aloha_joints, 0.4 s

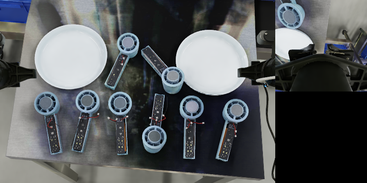R joints 1 80 -54 -1 50 1, 305 -300 106, 32 0 -95, 0 100 0, 41. L joints 3 76 -51 -1 48 1, 293 312 121, 36 2 -93, -4 100 0, 29. Camera -20 13 859, 35 -1 -94, 0 -100 1
[0.049, 1.330, -0.888, -0.019, 0.841, 0.015, 0.34, 0.019, 1.389, -0.950, -0.019, 0.873, 0.021, 0.48]

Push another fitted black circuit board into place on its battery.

[0.049, 1.330, -0.888, -0.019, 0.841, 0.015, 0.34, -0.053, 1.334, -0.879, -0.007, 0.852, 0.017, 0.49]
